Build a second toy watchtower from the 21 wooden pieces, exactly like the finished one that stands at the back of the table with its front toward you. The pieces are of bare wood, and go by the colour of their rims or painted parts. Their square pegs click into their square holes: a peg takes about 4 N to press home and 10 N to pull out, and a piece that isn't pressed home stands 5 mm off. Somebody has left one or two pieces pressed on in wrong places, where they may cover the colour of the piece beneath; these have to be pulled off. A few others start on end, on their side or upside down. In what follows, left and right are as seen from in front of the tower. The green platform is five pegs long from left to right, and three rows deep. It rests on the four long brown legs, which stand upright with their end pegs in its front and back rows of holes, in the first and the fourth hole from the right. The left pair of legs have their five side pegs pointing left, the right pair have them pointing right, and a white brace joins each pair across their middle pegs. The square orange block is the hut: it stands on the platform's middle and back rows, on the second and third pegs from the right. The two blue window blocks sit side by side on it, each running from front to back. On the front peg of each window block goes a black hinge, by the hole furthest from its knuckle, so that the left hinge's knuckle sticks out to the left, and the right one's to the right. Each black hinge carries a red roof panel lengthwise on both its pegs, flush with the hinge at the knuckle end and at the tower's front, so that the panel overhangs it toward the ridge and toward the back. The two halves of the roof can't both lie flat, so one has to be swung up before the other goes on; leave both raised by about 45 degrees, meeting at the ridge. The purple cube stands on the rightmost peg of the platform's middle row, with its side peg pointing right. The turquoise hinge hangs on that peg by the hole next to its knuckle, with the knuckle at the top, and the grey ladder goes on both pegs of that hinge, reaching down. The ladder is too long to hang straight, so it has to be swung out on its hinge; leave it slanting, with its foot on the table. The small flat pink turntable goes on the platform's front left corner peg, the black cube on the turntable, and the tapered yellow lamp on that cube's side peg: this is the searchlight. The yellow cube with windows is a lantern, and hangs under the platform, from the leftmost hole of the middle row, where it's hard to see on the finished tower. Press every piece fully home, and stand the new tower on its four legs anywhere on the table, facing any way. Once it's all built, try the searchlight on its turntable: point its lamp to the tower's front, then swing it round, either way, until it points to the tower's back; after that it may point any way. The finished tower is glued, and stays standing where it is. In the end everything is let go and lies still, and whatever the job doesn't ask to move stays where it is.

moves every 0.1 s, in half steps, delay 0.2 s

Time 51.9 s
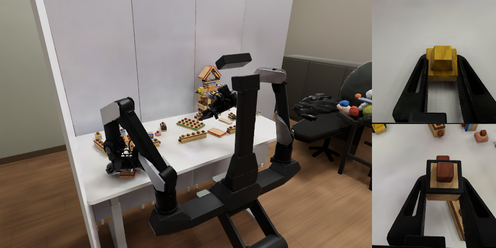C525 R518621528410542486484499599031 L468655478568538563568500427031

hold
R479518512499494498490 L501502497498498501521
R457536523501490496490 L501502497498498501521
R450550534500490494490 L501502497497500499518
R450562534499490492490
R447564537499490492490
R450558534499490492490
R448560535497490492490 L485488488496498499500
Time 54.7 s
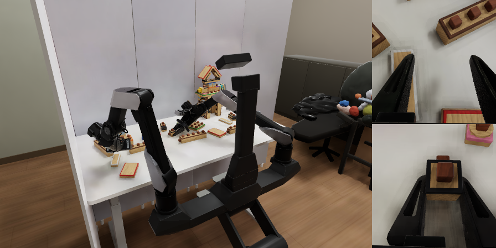C525 R481655549424549458451500587031 L427644489505564577599486505063

R502506499 L448492541489470506500
R500506500 L448496541489468504500
R500506500 L449498543491468503500
R502506499 L449498543491470503500
R502504499 L455500541491474503500
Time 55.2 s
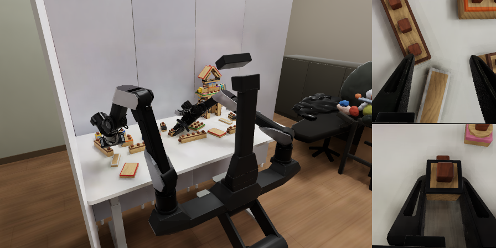C525 R481655549424549458451500587031 L412644496480573566592491538063

R502504499 L462498536492478503500
R502504499 L471498531494482502500
R502504499 L485494524496492501500
R502504499 L490494520498494501500
L487494519499492503500
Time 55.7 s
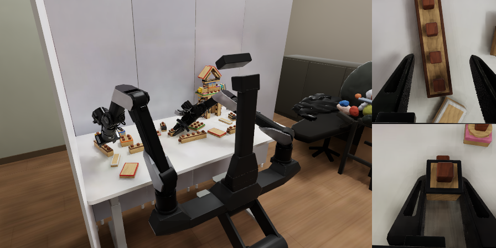C525 R481655549424549458451499587031 L402646502465578552581496559063

R502504499 L487494519499492503500
R502504499 L491494518498494501500
L491492518498494501500
L491492518498494501500
L491494518501496502500
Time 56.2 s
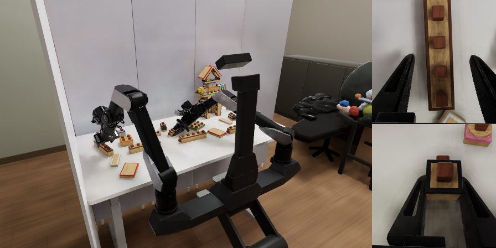C525 R481655549424549458451499587031 L398647504460579546575499566063

L494492515501498502500
L499492511
L504488511
L503490509
L503490509
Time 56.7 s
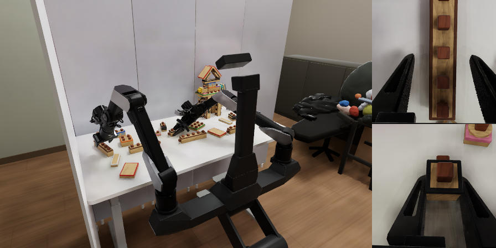C525 R481655549424549458451499587031 L396648506458580543572500569063

L505490509
L504490507
L504494505
L501496502
hold
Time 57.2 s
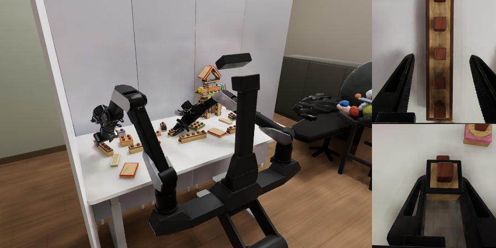C525 R481655549424549458451499587031 L396647506458580543572500569063

hold
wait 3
R502504499500500500521 L495514504
R502504499500500500521 L491530505
R500502500498498501518 L492538507
R496494501 L495542504
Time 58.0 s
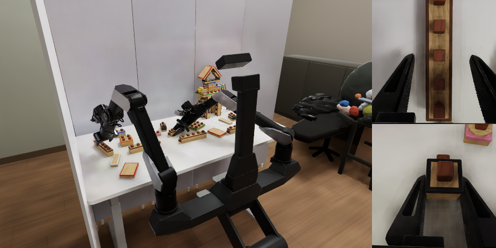C525 R481656549424550458452500587040 L395647507458579544573500569063

R515474512 L496534501
R534452520 L498528501
R546432531 L500520500499500498460
R545414538502502506500 L503514497497500499460
R523422530505502509500 L503508497497500499460
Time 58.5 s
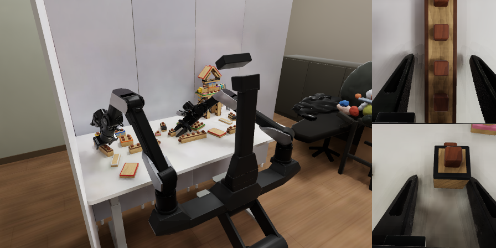C525 R486656550426551456450503587050 L394653509457579545573500569057

R504442518506502511500 L504506499499500498469
R496462508503500509500 L502504499499500498470
R497476503502498506500 L502504499499500498470
R494476502502498506500 L502504499
R492476503503498508500 L501504497
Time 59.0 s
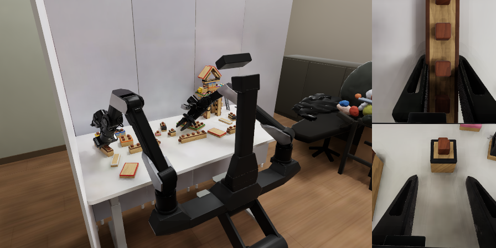C525 R491648554425552458452502588050 L394654509458579544573500569031

R496482501502500506500 L502504499
R498488501 L506476498500504500490
R500492500 L509450497500508500490
R498494501 L521444495500518500490
L521438499504524505490
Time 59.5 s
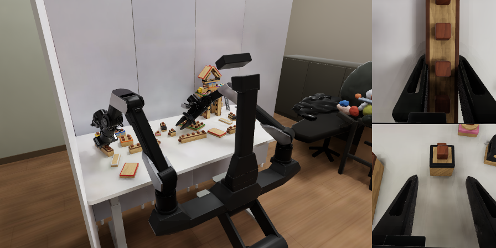C525 R490646554424550458452501588050 L395653508460580544573499568031

L527450497504530505490
L533462493504534505490
L537470490501534504490
L540474486501534502490
L540474488501536504490
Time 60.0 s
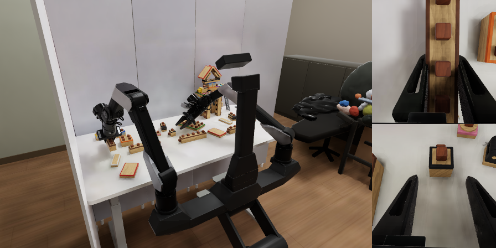C525 R490646555424550458452500588050 L404644508473580554589499546031

L538474489501536504490
L541476490503536503490
L539476491503536503490
L538478489501536504490
L538478489501534502490
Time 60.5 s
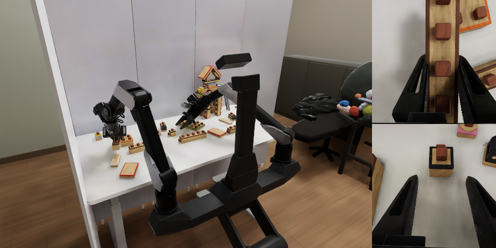C525 R490646555424550458452500588050 L416640506493580560599499514031

L538478493503534503490
L536478494504536505490
L538480493503538503490
L539480495503536503490
L539484495503536503490
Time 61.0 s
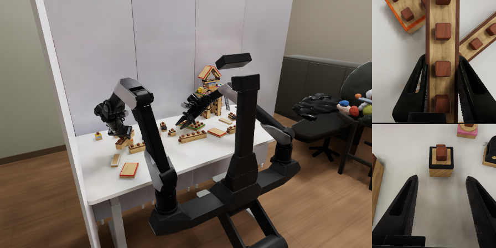C525 R490646555424550458452500588050 L428638503513580559598498481031

L543488496503538503490
L543490496503538501490
L543492496501538502490
L541500497501538502490
L544504498503538501490
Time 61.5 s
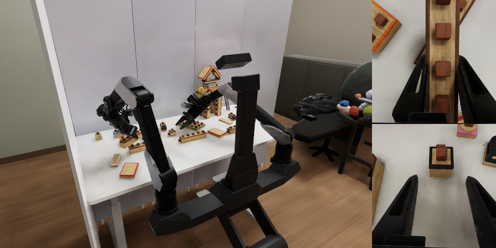C525 R490646555424550458452500588050 L439636501531579552587498450031

L543518496503538501490
L545528495503538501490
L540542495501532502490
L536546494500526500490
L526542495500522500490
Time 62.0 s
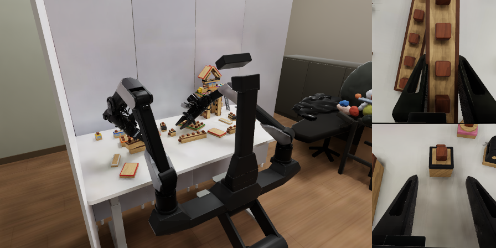C525 R490646555424550458452500588050 L450640500546579540566500425031

L514524497501512502490
L508520499501508502490
L506520498501508504490
L506522498501508502490
L506520498501506502490
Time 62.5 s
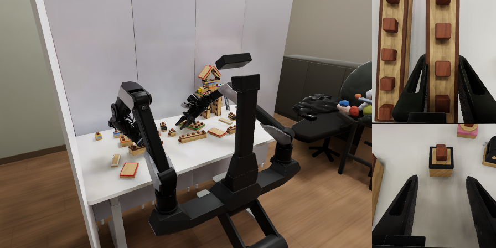C525 R490646555424550458452500588050 L455648499551579534556499417031

L504516501501506502490
L504514501501506502490
L503514501503506503490
L502514499503506503490
L502510499
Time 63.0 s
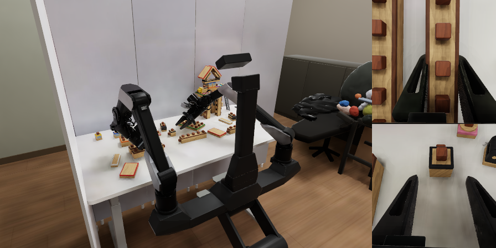C525 R490646555424550458452500588050 L456652498553579531552498415031

L500504500
hold
hold
hold
L501496502
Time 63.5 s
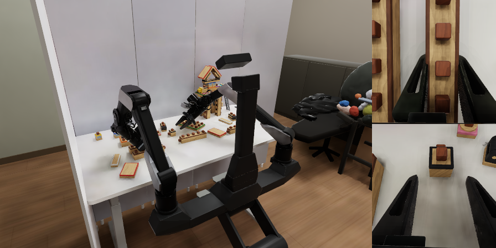C525 R490646555424550458452500588050 L457654498553579530551498414031

L503492503501498504490
L501496502
L500498500
hold
hold
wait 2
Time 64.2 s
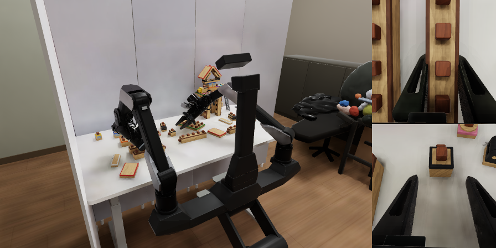C525 R490646555424550458452500588050 L457653498552579531551500414031

hold
hold
L500498500500500500521
L500500500500500500521
L500500500500500500518
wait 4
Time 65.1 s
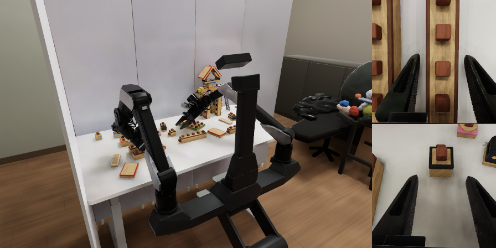C525 R490646555424550458452500588050 L457653498552580531551500414051

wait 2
L487476494
L475450488498496501500
L462442488499488504512
L458448487498484507512
L459464486492476507508
L458472487488470508500
L459478486488468508500
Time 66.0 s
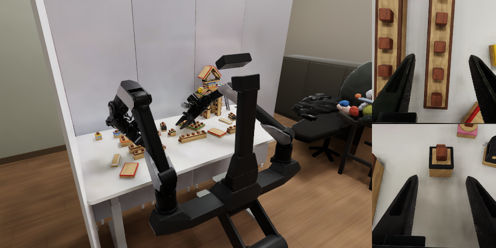C525 R490646555424550458452500588050 L452644495549581532558497419062

L459482486488468508500
L458486487488468508500
L458488489488468508500
L458492487488466508500
L459494486487466511500
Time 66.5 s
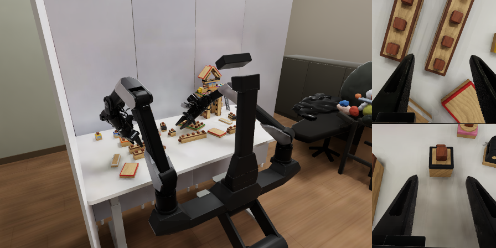C525 R490646555424550458452500588050 L443640491535588532578492438063

L458498487487468511500
L460500488488468508500
L458504487488466508500
L458508487488468508500
L458512487488468508500
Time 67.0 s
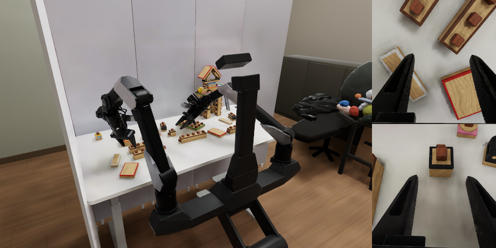C525 R490646555424550458452500588050 L434640488520594528593491465063

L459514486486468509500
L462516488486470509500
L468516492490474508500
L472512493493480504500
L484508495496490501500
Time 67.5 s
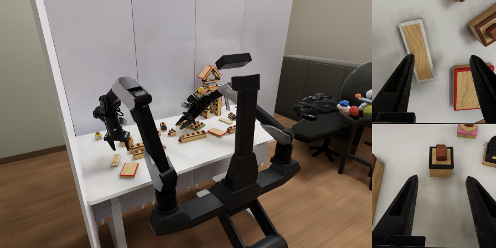C525 R490646555424550458452500588050 L425643484506598520600496493063

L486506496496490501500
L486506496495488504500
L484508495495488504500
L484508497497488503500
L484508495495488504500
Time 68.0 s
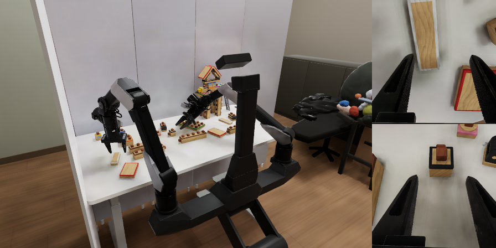C525 R490646555424550458452500588050 L421646483502599516600498505063

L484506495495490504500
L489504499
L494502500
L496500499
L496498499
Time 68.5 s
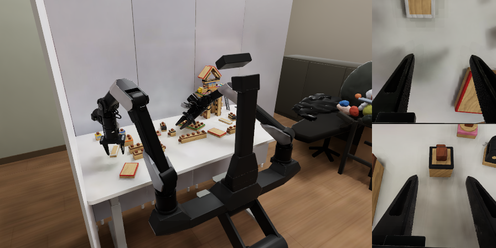C525 R490646555424550458452500588050 L419647482499599513599500511063

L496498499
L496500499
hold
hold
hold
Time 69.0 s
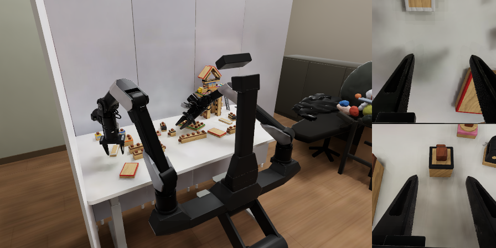C525 R490646555424550458452500588050 L418647482498599513599500512063

L489500529
L480500558
L478502571
L488502551499506498500
L489502542
L490500539
L493500541
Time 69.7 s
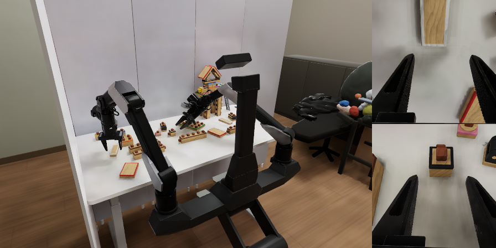C525 R490646555424550458452500588050 L413647492498599513599500513063

L496502531
L496502525
L496500520
L498500520
L500500519
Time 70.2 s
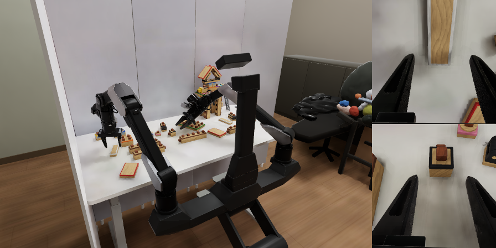C525 R490646555424550458452500588050 L411647499498599513599500512063

L500502519
L499502517
L502502512
L504500505
L507500502
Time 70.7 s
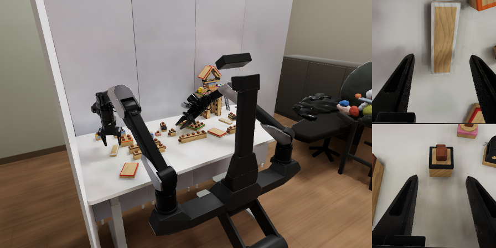C525 R490646555424550458452500588050 L409647503498599513599500512063

L505500502
L505500502
L505500502
L504500501
hold
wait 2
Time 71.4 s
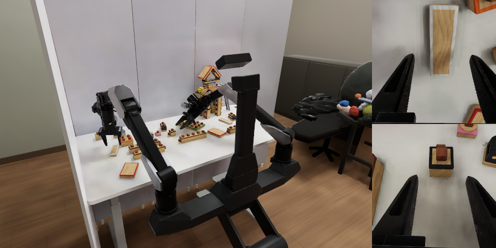C525 R490646555424550458452500588050 L410647503499599513599500512063

L503516501
L503532501502500499500
L503540501
L504540499
L503532501
L504528501
L504516501500500500460
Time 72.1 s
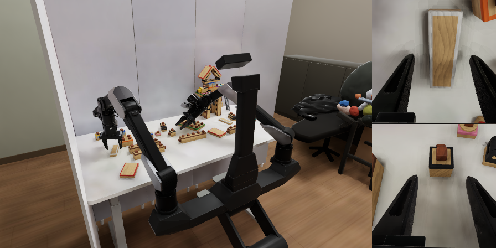C525 R490646555424550458452500588050 L410653504498599514599500511063

L502508499500500500460
L502502499500500500460
L500500500500500500469
L500500500500500500470
L500500500500500500470
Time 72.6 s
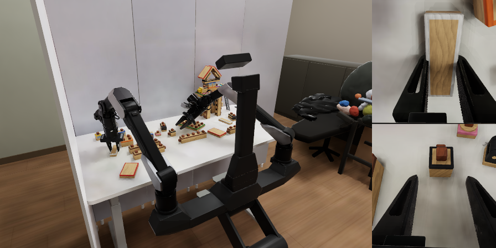C525 R490646555424550458452500588050 L410656504498599513599500511031

L500500500500500500470
L511470490
L521440482500498500490
L542426469503492501490
L559430463503490501490
L572450465500488500490
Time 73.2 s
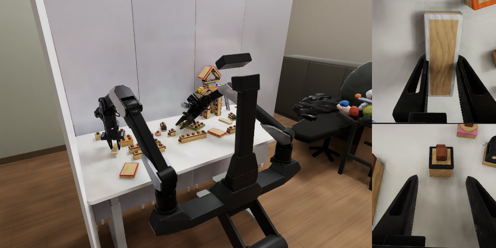C525 R490646555424550458452500588050 L413651501499599513599499513031

L574464477500486500490
L568474483500486500490
L569482498500484500490
L572484511500480500490
L572486520500482500490
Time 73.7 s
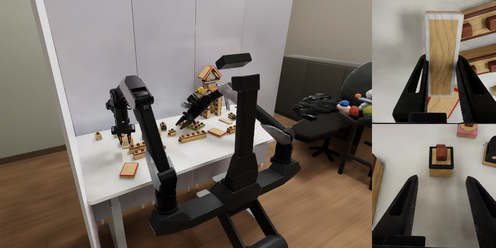C525 R490646555424550458452500588050 L429640495497599513596499527031

L565494522500484500490
L555500524500486500490
L546504522500488500490
L536504519500490500490
L520504510
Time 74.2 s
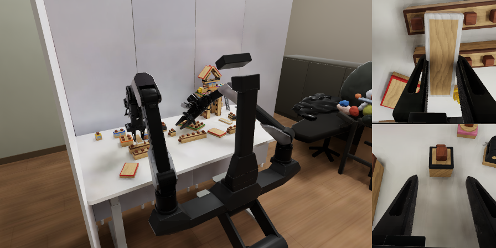C525 R490646555424550458452500588050 L444639500495599512590499544031

L513510508499498503490
L511514507499496503490
L513516508498496501490
L510514505
L510512505500498500490
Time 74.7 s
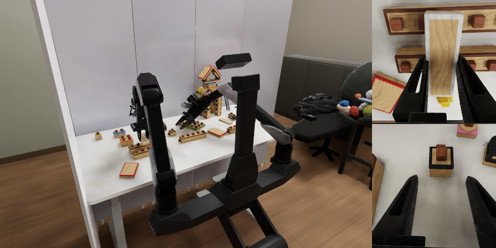C525 R490646555424550458452500588050 L449640503493599512588500548031

L510512505500496500490
L510512505
L508510504
L503506501
hold
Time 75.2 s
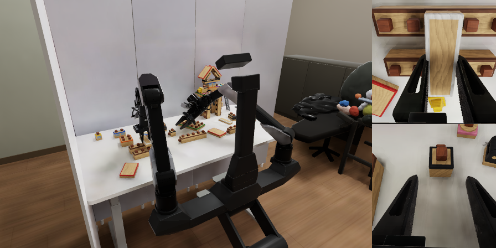C525 R490646555424550458452500588050 L451642504493599512586500551031

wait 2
L499506498502498499490
L499508498
L501506496
hold
L499506498
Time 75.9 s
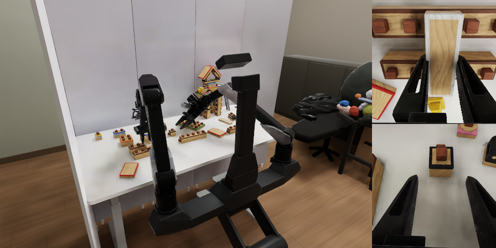C525 R490646555424550458452500588050 L451644504493599512586500551031

L500512500
L499512498
L499510498
L499510498
L500508500
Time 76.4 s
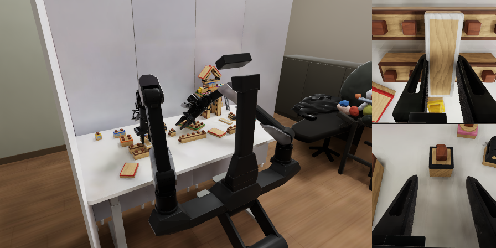C525 R490646555424550458452500588050 L451645504492599513586500551031

L500504500
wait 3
L501506497497500499490
L502512493
L503516490495500498490
L504520488493500498490
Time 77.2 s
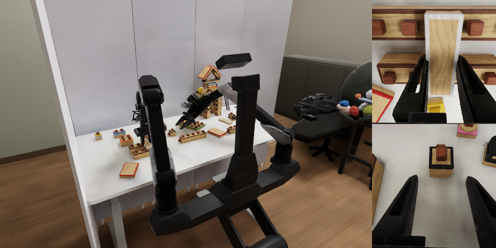C525 R490646555424550458452500588050 L451647504493599512586500551031

L509530482488500496490
L511540475485500494490
L511544471481500494490
L515544463478500493490
L513544464478500493490
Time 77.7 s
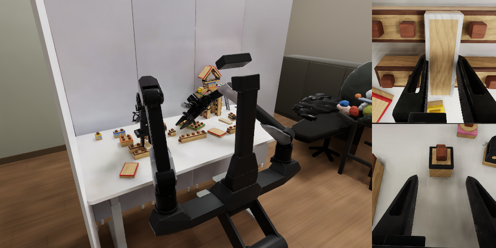C525 R490646555424550458452500588050 L451648504493599512586500551031

L513542464480500492490
L509530476485500494490
L504516488492500496490
L502506495497500499490
L499494504503500501490
L499494504
L499494503
L498494501
L500496500
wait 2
L499498503
L499500503501502502490
L499500503501502502521
L501500502501502502521
L501500502501502502518
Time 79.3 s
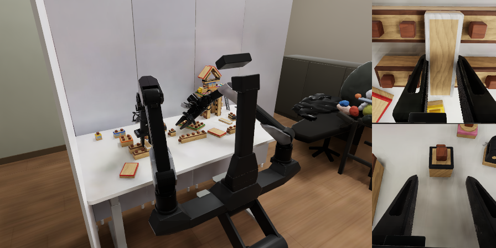C525 R490646555424550458452500588050 L451648504493599512586500551032

hold
hold
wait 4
L503476497500496500500
L504452494501492502500
L506448500504484505513
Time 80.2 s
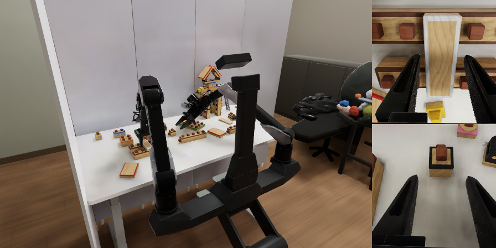C525 R490646555424550458452500588050 L451648504492599512586501551050

L506458504504476507513
L509476501503470508508
L511488501503468508500
L513494500503468508500
L513494500503466509500
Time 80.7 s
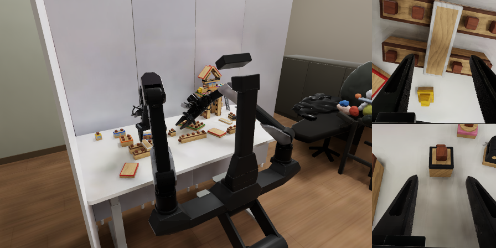C525 R490646555424550458452500588050 L453639503484598511574504567063

L513494500503466509500
L513496500503466508500
L513498500503466508500
L511496502503466509500
L513500502501466510500
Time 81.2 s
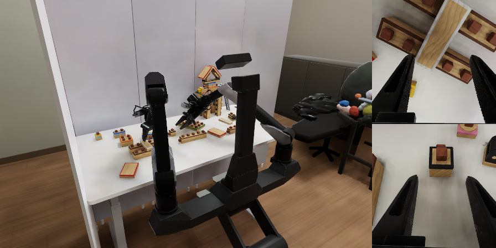C525 R490646555424550458452500588050 L455638503473596508549507587063

L511500502501466508500
L511500502501466508500
L511500502503464509500
L513502502503466509500
L513504502501466508500
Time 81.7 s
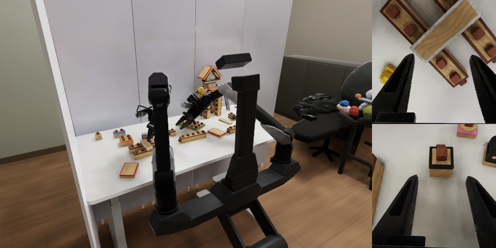C525 R490646555424550458452500588050 L458637502464593499518508598063

L511504502501464508500
L511506502501466508500
L511508502503466508500
L511512502503464509500
L511518502501466510500
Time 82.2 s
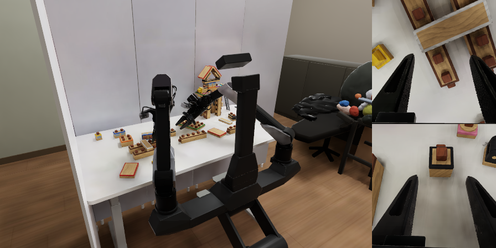C525 R490646555424550458452500588050 L460638502459590489485505599063

L511524501501470508500
L507518502499480504500
L504514501499486503500
L505514502501486504500
L504516501501486504500
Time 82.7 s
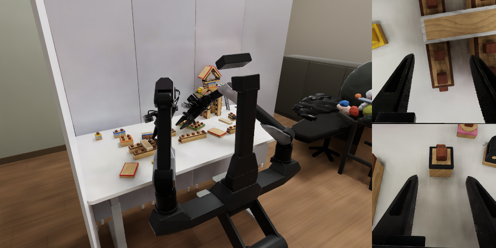C525 R490646555424550458452500588050 L463642502457588479461502592063

L504516501499486503500
L504516501499486503500
L503514501501490502500
L503508501
hold
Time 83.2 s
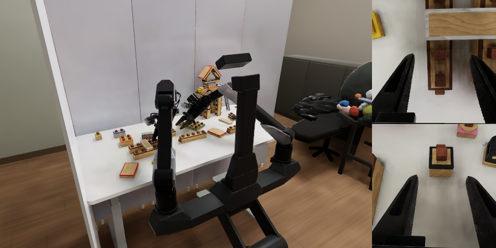C525 R490646555424550458452500588050 L463645502456586475451500587063

hold
hold
L497516499
L495530498
L491538492
L490538491
